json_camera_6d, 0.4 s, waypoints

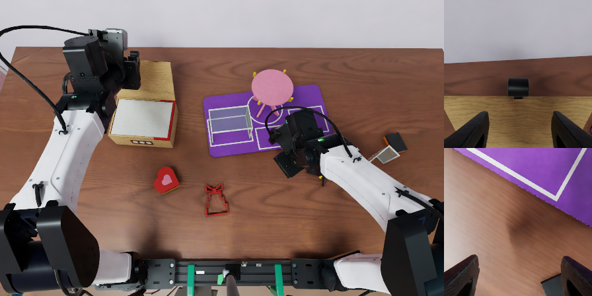R 199 30 768, -1 9 100, 81 -59 6, 59. L -235 -217 658, 6 -62 79, 100 8 -2, 45. Camera 793, 1 -35 -94
{"right": {"position": [0.199, 0.030, 0.768], "rotation": [-0.588, -0.806, 0.067, 0.809, -0.585, 0.058], "gripper": 0.059}, "left": {"position": [-0.235, -0.217, 0.658], "rotation": [0.055, -0.783, -0.619, 0.997, 0.082, -0.016], "gripper": 0.045}}

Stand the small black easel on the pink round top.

{"right": {"position": [0.248, 0.034, 0.770], "rotation": [-0.783, -0.469, 0.410, 0.590, -0.769, 0.247], "gripper": 0.060}, "left": {"position": [-0.235, -0.217, 0.658], "rotation": [0.055, -0.783, -0.620, 0.996, 0.083, -0.016], "gripper": 0.046}}
